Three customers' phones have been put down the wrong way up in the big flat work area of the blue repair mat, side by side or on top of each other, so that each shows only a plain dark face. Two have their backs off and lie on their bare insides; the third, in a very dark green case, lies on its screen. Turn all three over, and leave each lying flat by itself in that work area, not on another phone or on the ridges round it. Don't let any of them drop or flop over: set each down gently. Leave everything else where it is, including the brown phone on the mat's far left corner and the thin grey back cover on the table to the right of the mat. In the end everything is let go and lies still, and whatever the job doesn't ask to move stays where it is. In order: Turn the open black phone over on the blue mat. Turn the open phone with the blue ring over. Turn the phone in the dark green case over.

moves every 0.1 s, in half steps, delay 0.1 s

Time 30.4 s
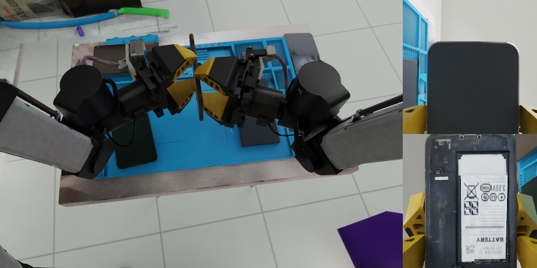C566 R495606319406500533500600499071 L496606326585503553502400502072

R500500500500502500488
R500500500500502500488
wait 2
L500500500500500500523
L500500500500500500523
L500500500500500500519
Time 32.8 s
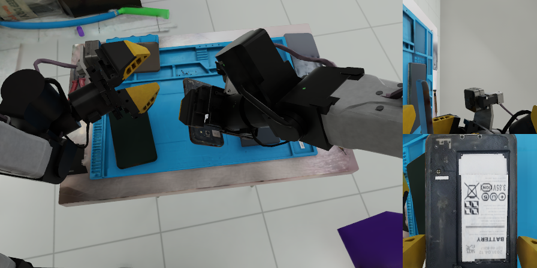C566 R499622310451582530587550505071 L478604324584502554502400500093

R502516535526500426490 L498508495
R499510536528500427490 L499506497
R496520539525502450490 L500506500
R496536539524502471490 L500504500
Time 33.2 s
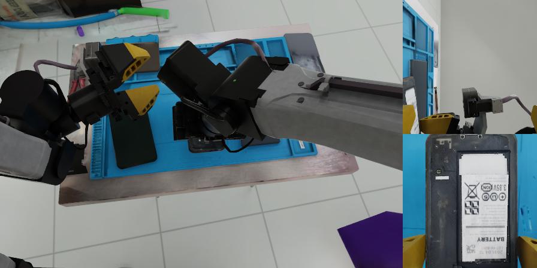C566 R498628310486593533599511511071 L477604323585502553502400501093

R502534533518504486490 L499504502
R503526527514502492490 L499504502
R503518516508502495490 L499504502
R507520509505500493490
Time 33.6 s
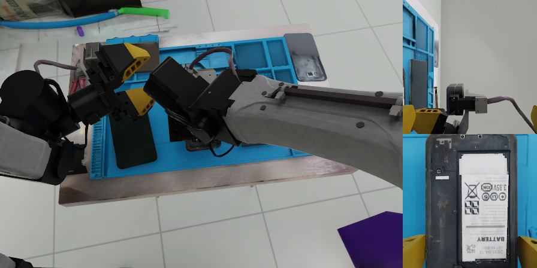C566 R497634314493591540599503511071 L477604323585502553502400501093

R509526505503500493490
R509528505502500494490
R509526504502502494490
R511526504502502494490
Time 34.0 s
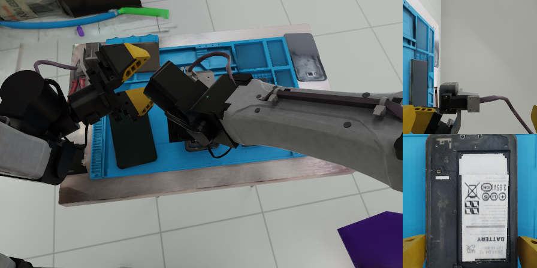C566 R497637314493591541599503511071 L477604323585502553502400501093

R511520504502502494490
R512520502500502494490
R513518501500502494490
R513518501500502494490
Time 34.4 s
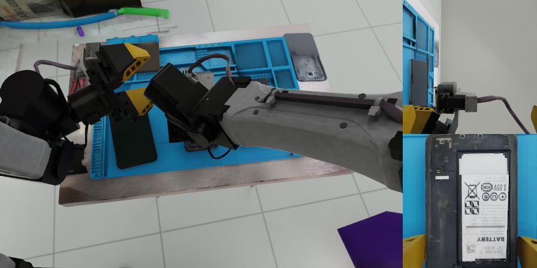C566 R496638315492591542599503511071 L477604323585502553502400502093

R513518501500502494490
R513518501498502493490
R513518501498502493490
R511516500498502495490
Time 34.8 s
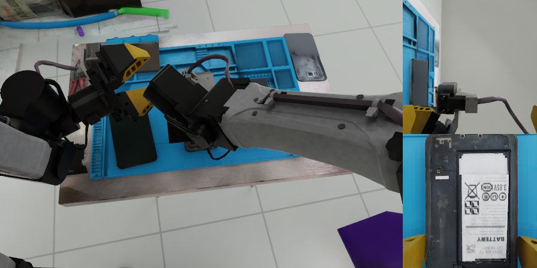C566 R497638315493590543599502511071 L477605323585502553502400502093

R509514499
R508514497
R508514497
R507512498
R508512497
R507512498
R505512498
R507512498
R507512498
R507512498
R507512498
R497496503500500500517
R488480508501500503517
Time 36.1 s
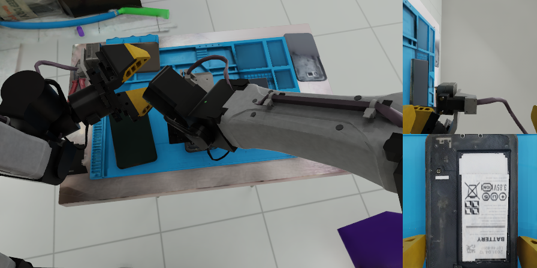C566 R496638315493590543599502511073 L477605323585503553502400502093

R491480507501500503512
R495480509
R495480509
R495480509
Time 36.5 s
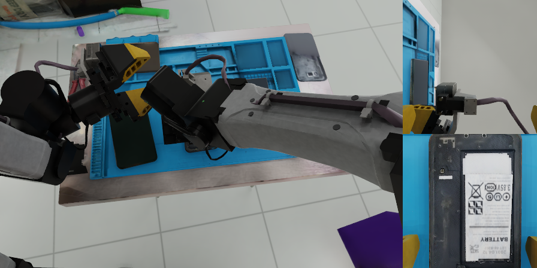C566 R496638314494590542599501512086 L477605323585503553502400502093

R495480509
R495480509
R489470511504502506500
R484462515507502509500
R483456517507502509500
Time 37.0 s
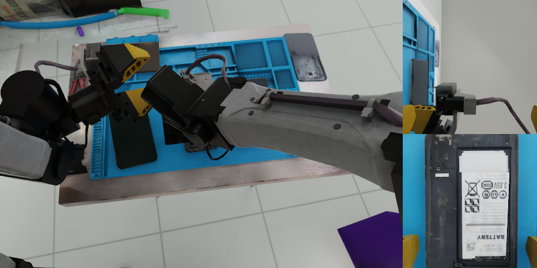C566 R496638314495591542599500512087 L477605323585503553502400502093

R484450515507502509500
R486442514507502509500
R487436512507500509500
R487412512508500512507
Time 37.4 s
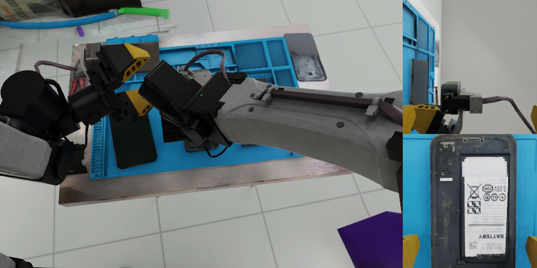C566 R496636315496591541599500512087 L477605323585503553502400502093

R484388513510500514507
R501364515509502540500
R515344516508502565500
R551364506502500580500 L523506500499500508495
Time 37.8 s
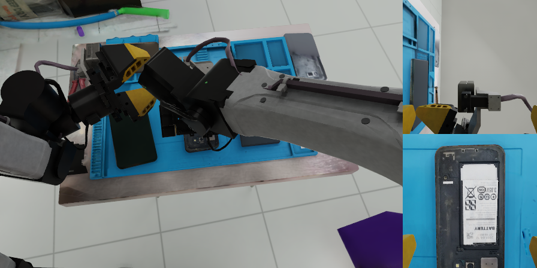C566 R498628316490591541599506510093 L477605323585503553502400502093

R574406492495496581500 L546512502499500519495
R583450474488488577500 L567508504504502540500
R579470461486484576500 L578486508517502558500
R571466459487480580500 L577470516528502568500
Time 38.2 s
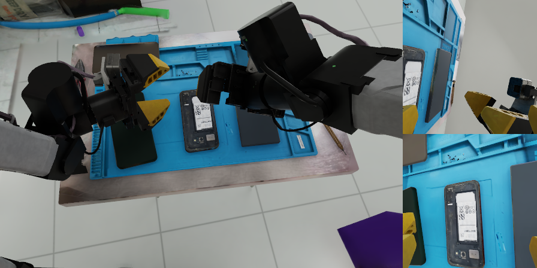C566 R513615320458579545589545504093 L485614322584524548516403519089

R567456459490480584500 L574470524534504573500
R565450458493478585500 L571480527532502574500
R564450454493478587500 L570486529529502575500
R563448451493476587500 L568488530527502576500
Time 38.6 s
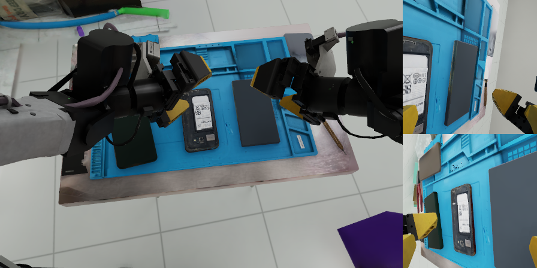C566 R530615320431558544565576501093 L498616321572555543553417517089

R564446449492476589500 L568496534522500577500
R567450448490474588500 L565512531517500579500
R569466443483472585500 L563514530515498578500
R562478438476470568500 L563514530516500577500
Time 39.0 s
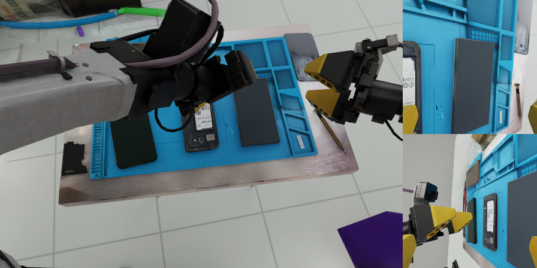C566 R546608321414520547527596510093 L511618322545580539584447512089

R556488436466470551500 L563514530515500574500
R528490444469472531500 L553534529515500574500
R504496455471478519500 L545550528514500570500
R488494463483482511500 L526558523514500548500
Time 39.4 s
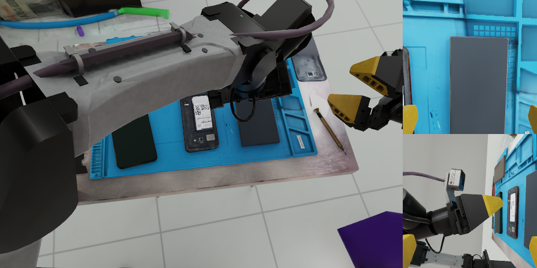C566 R557606318408500540502600505093 L521623324509593537599487510089

R487494472492486505500 L511558521515500527500
R490496477493490502500 L497528514512498513500
R491494479498492499500 L499504513512500507500
R492484482511494498500 L502496507509500504500
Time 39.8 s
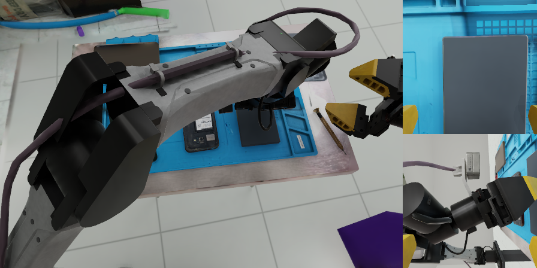C566 R556608315407500536498600494093 L523633326495592539600502509089

R495480490514496497500 L502496505507500503500
R498490495 L501498503507500503500
R499496497 L502498501506500502500
hold
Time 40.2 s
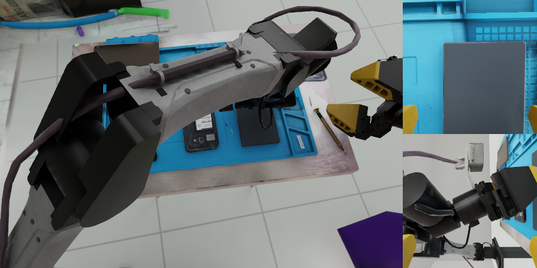C566 R556606314406499534499600498093 L523632327495591541600502510089

hold
L501502496
hold
hold
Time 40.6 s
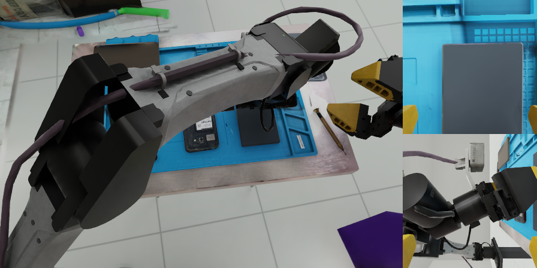C566 R556605313406499534499600499093 L523632327494590543600502509089

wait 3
L504510495
L512516492
L513522494
L511526498
L509522505
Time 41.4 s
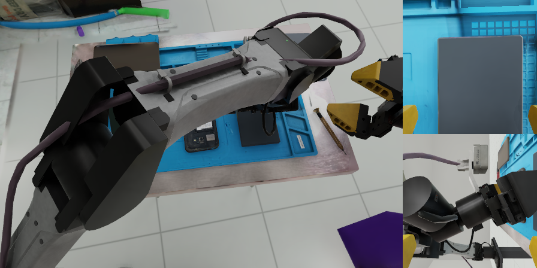C566 R556605313406499534499600499093 L524635325493591542600504508089

L508516507
L508512507
L506512507
L504514506
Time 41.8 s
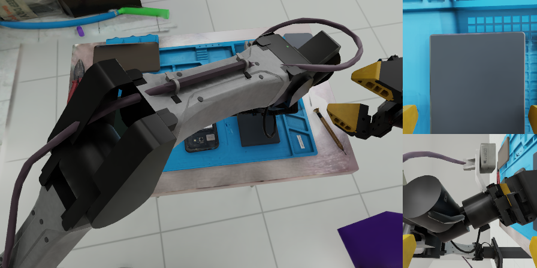C566 R556605313406499534499600499093 L525636325494590542600503509089

L504516506
L504516506
L502516505
L502512505
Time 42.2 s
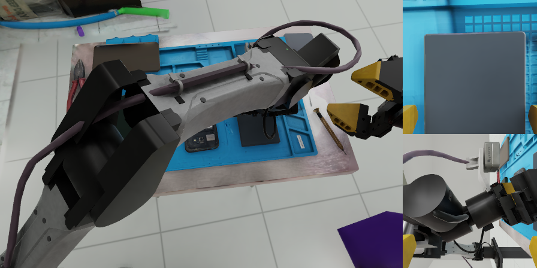C566 R556605313406499534499600499093 L525638326494590542600503509089

L502508505
L502506505
L503504503
L503504503
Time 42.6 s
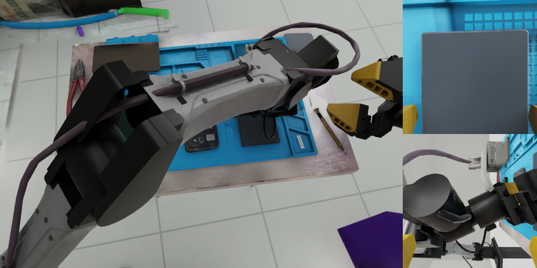C566 R556605313406499534499600499093 L525639326493590542600503509089

L502502505
L502502505
L502502505
L501502503
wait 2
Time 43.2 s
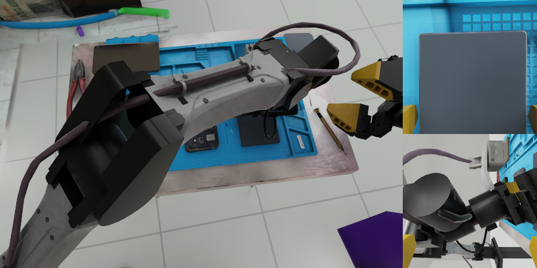C566 R556605313406499534499600499093 L526639326494590543600503509089

hold
L499502502500502500460
L499502502500502500460
L498500499499502502460
L499500497499500502460
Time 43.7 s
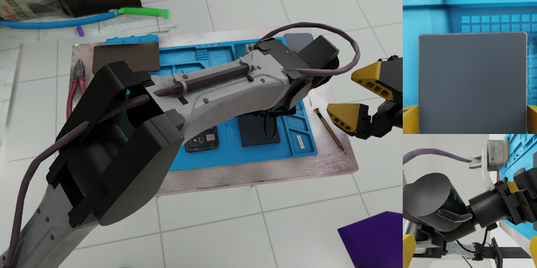C566 R556605313406499534499600499093 L526639326494590543600502509080

L498500499499500502460
L498488499
L500478500
L502450501501500492490
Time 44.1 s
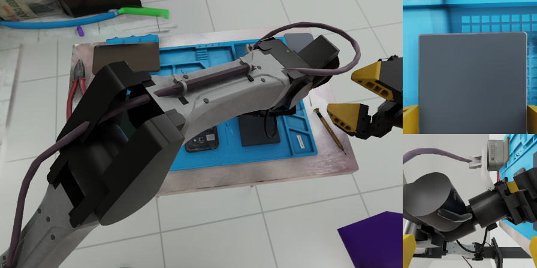C566 R556605313406499534499600499093 L526639326493590543600503509080

L503424503503500482490
L507408503505500459490
L509392499507502436490
L498382499507500426490
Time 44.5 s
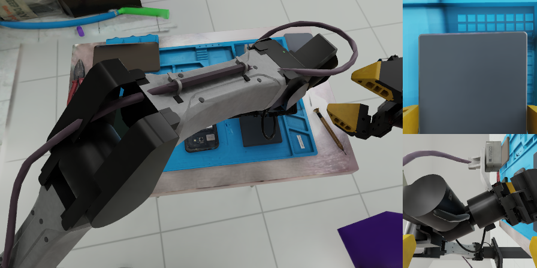C566 R556605313406499534499600499093 L527637326502590544599493509080

L491384496506500423490
L485402488503502424490
L480418480498504426490
L475426476498506426490
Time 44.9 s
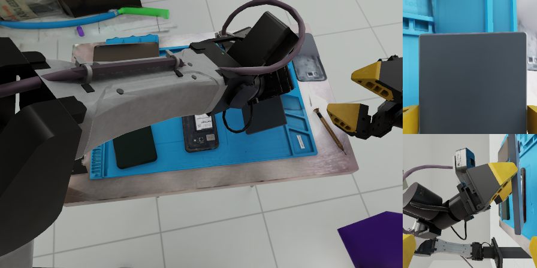C566 R556605313406499534499600499093 L526625329536578551589454508080

L474424477499506423490
R473500498 L471424476499508423490
R446500495 L468428473497510422490
R401500490 L466434470497512422490
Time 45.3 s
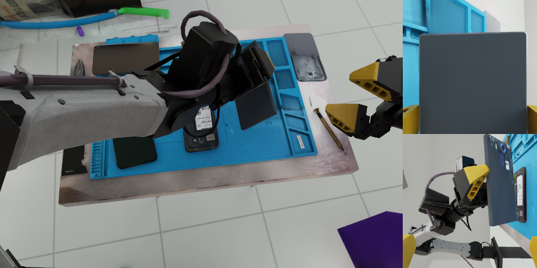C566 R552605312405499532499600500093 L520618331564552556560420506080

R374502493 L467440468497512424490
R358500498497508501500 L465444468497514424490
R359500505497514501500 L465452468496514426490
R388500513497518501500 L465480469489516444490
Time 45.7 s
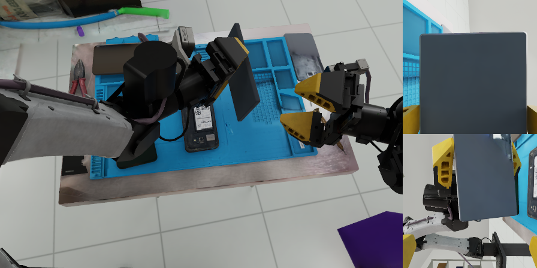C566 R530605308403500526500600499093 L514608331578518559525403497080

R415500521499520502500 L463500469483516461490
R456500531500520500500 L478494474485514477490
R481500533502516501500 L491486478490512486490
R497502531500512500500 L501484479497512492490
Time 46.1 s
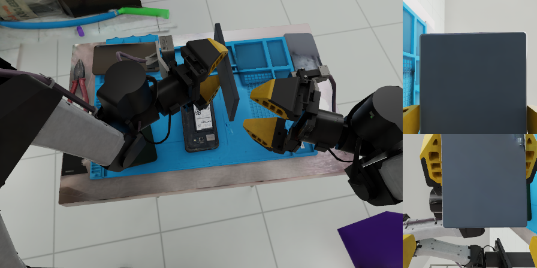C566 R516605306404500530500600499093 L509608330582505557505400501080

R497502525499508502500 L501484479500510496490
R495502519 L501486481500508496490
R496502518 L500486483501508496490
R496502511 L501484487501506496490
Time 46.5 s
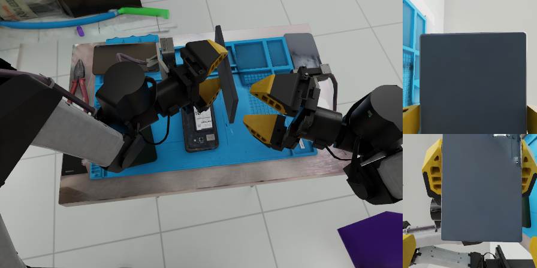C566 R517605308406500533500600498093 L509608328583505555504400503080

R496502505 L501484492
L500484496
L498482499
L497480501
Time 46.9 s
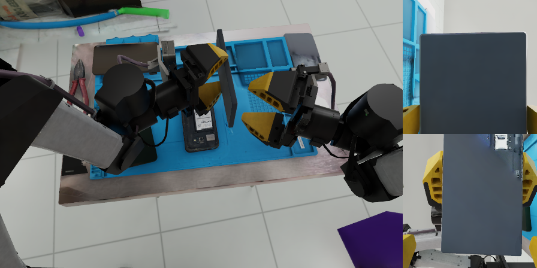C566 R516606309406500534499600498093 L509608327585505553503400504080

L497484501
L499490502
hold
hold
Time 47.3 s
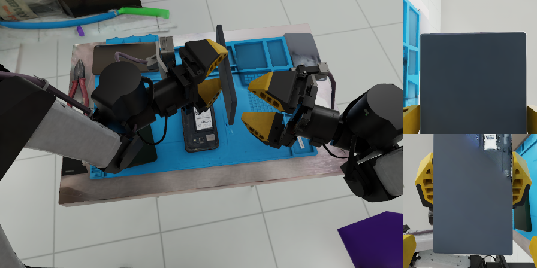C566 R516606309406500534499600498093 L509606327585503553502400502080

hold
R488500515
R477500528501498498500
R473502532
R479504526
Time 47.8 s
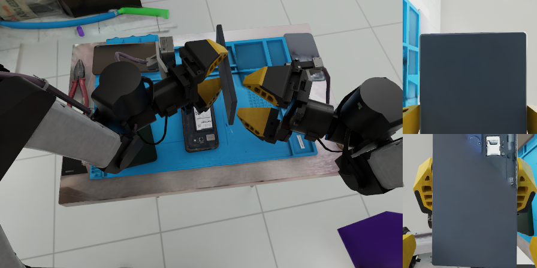C566 R513605312406500533499600499093 L509606327585503553502400502080

R490504515
R497506507
R499506502
R499506502
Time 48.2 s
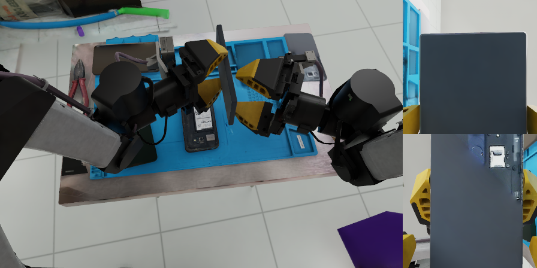C566 R511605315406500533499600499093 L509606327585503553502400503080

R499506502
R501506503
R501504503
hold
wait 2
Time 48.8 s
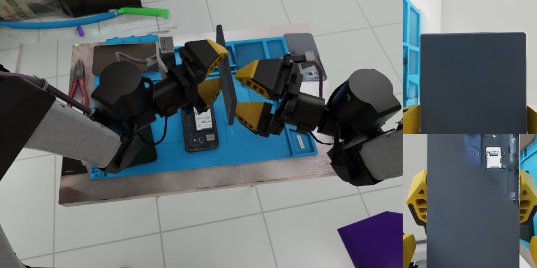C566 R511606315406500533500600499093 L509606327585503553502400503080

R495500509
R488498515
R484498520
R482498519
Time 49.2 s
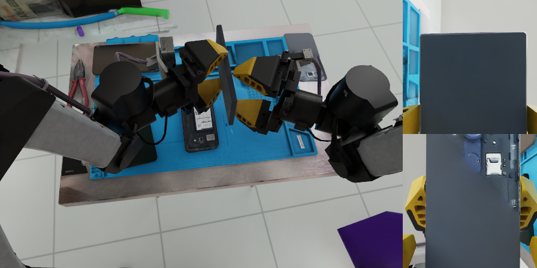C566 R510606317406501533500600499093 L509606327585503553502400503080

R486500514
R490502509
R494502504
hold
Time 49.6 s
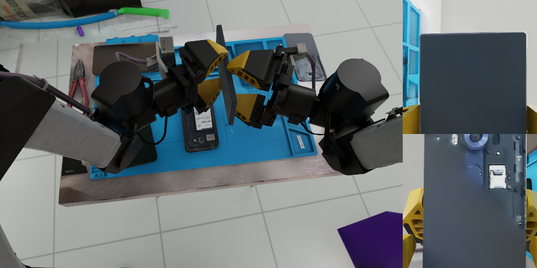C566 R508606319406500533500600499093 L509606327585503553502400503080

hold
hold
R499500497499498502474
R499500497499498502474
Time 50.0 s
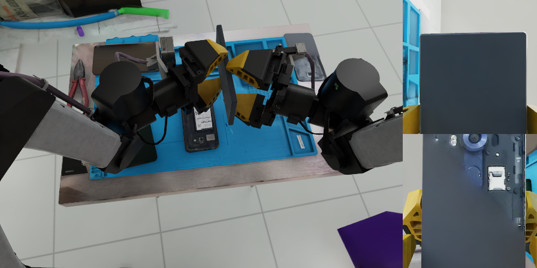C566 R508606319406501534500600499087 L509606327585503553502400503080

R499498497499498502487
R499496497500498500488
R499496497500498500488
R499496497
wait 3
L500500500502500501514
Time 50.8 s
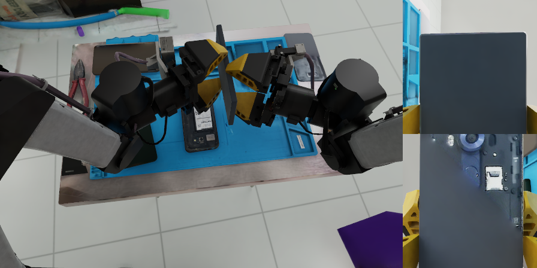C566 R508606319406501533500600499080 L509606327585503553502400503080

L501500498502500501514
L500500500502500501512
R500492500 L501504498
R500492500 L501504498
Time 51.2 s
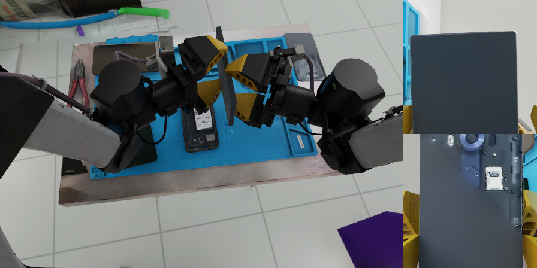C566 R508607319406502533501600497080 L509605327585503553502400502093

R500492500 L501504498
R510500497505500491490 L494504498
R521508495506500479490 L488506498
R531516492508500456490 L477506498
R538524491512500440490 L464504499
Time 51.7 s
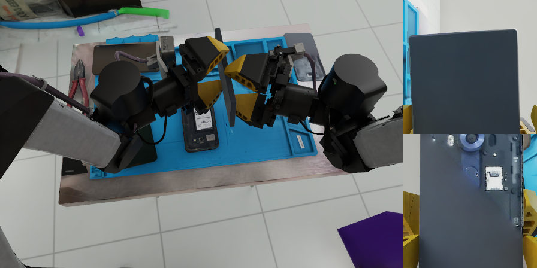C566 R508607318406509532508600496080 L509606326586503551502400502093

R546528496520500431490 L436506499497494514500
R550526508529502428490 L415508493496492526500
R544496525544496429490 L421522472491496546500
R539480534550494429490 L431528463493500559500
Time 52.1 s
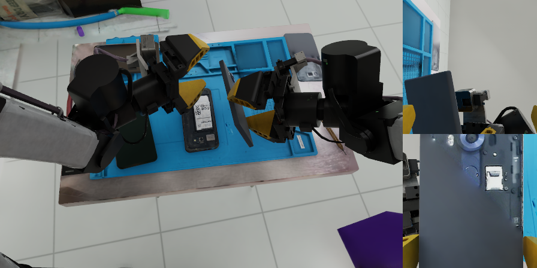C566 R515617313416548526546588487080 L499606327582514556512401507094

R535488531547492426490 L434524460496504567500
R532504523540492423490 L432520466502504569500
R532514523534494421490 L431516480505502570500
R535516526530496420490 L431508495509500572500
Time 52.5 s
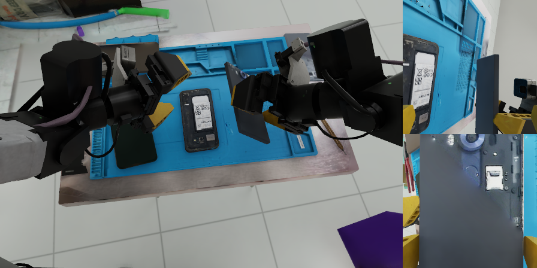C566 R520619313438573529576565501080 L487613318572550549546414520094

R534520530529498419490 L427508500508498574500
R531532531525500417490 L425512501508498576500
R530552528520502418490 L423516499505498577500
R531560527519504422490 L422518498503496578500
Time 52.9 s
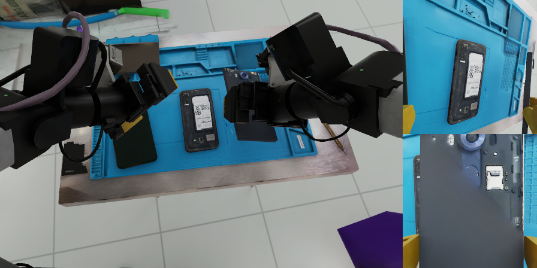C566 R521622313468588534595530511080 L475615314548575546575438522094

R528562528517506444490 L425524495500496579500
R528558528513506464490 L426528493499496581500
R525536524510508480490 L431546495497494580500
R523522513506506485490 L437566497493494581500
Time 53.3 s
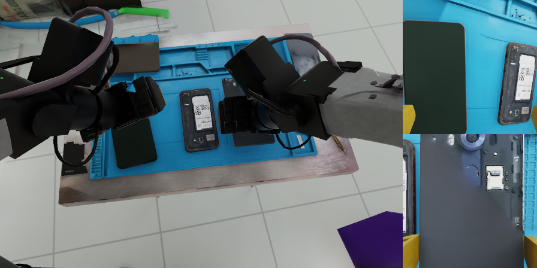C566 R522631316489591540599506512080 L465618311517588544593471523094

R521514506502504488490 L453576499494492560500
R519512505502504490490 L466570504498494540500
R518512504502504490490 L477546504502494524500
R518512504502504490490 L478538490496496518500
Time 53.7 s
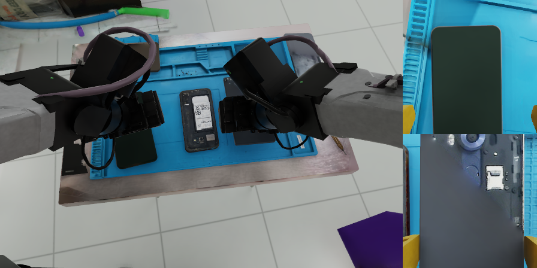C566 R523631317491591541599504512080 L460627312494590543597495524094

R516512504501502492490 L481534482492498514500
R512508502 L484534481491498512500
R508506501 L484534481491498512500
R506504500 L484534479491498512500
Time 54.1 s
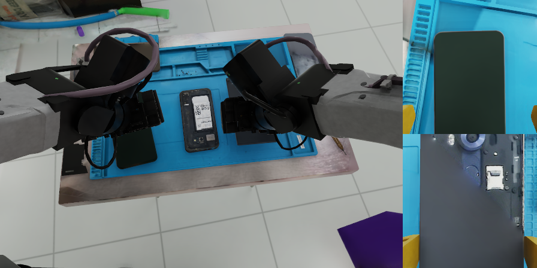C566 R524632317495591542599501511080 L459627313491589544597497525094

R505504498 L487528482493498508500
R503504497 L493514491
R501504496 L497506497
R501504496
